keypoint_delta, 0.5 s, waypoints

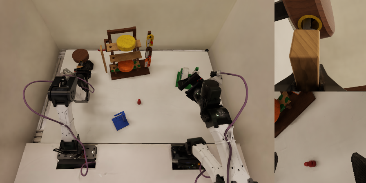R 248 685 431, -6 43 90, 77 59 -23, 82. L -321 858 697, -24 -1 97, 33 -94 7, 15. Camera 964, 1 86 50, 100 -1 0

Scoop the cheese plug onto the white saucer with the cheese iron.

R500500500 L502488499491512498514487503
